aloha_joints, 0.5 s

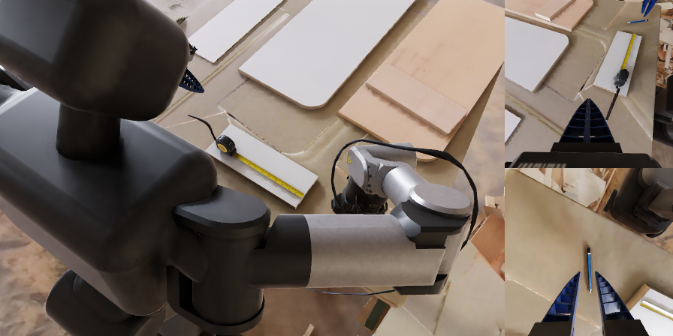R joints -63 -70 84 -89 96 -60 -80, 343 -336 43, -9 -6 -99, -45 90 -1, 28. L joints -29 59 -22 -81 -79 -62 -22, 443 222 142, 26 -66 -71, -93 -37 0, 0. Camera -102 -323 959, 42 28 -86, 54 -84 -1
[-0.512, 1.035, -0.388, -1.408, -1.373, -1.091, -0.376, 0.00, -1.105, -1.214, 1.458, -1.557, 1.680, -1.055, -1.392, 0.28]

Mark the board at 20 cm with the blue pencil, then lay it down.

[-0.512, 1.035, -0.388, -1.408, -1.373, -1.091, -0.376, 0.00, -0.967, -1.366, 1.438, -1.756, 1.879, -0.703, -1.289, 0.27]
